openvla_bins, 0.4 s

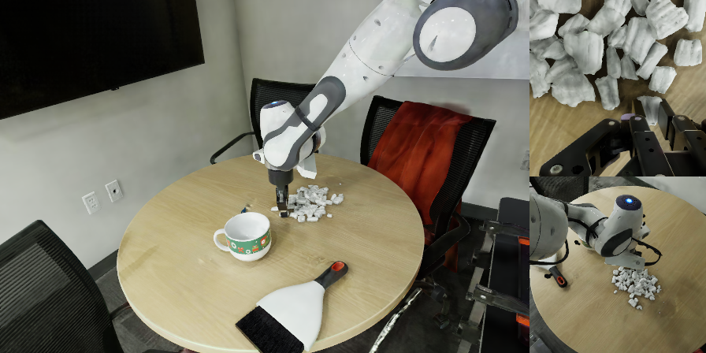R 62 110 965, 11 87 48, -9 49 -87, 19. Camera 581, -11 -87 -48

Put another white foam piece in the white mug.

128 128 126 128 128 128 1
